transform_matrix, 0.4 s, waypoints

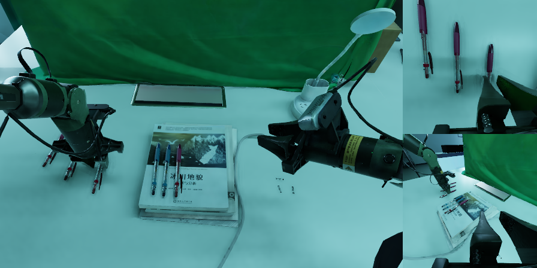R 335 -89 170, 58 71 -39, 77 -63 -1, 36. L 360 285 23, 14 1 -99, 5 -100 -1, 24. Camera 5 53 518, 68 -2 -73, 2 -100 4
right matrix: 0.253 0.773 0.581 0.335 0.300 -0.634 0.713 -0.089 0.920 -0.005 -0.393 0.170; gripper: 0.036
left matrix: 0.990 0.047 0.135 0.360 0.046 -0.999 0.011 0.285 0.135 -0.005 -0.991 0.023; gripper: 0.024

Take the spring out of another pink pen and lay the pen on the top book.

right matrix: 0.253 0.774 0.581 0.335 0.301 -0.634 0.713 -0.089 0.920 -0.005 -0.393 0.169
left matrix: 0.990 0.038 0.135 0.360 0.037 -0.999 0.010 0.287 0.135 -0.005 -0.991 0.007; gripper: 0.023
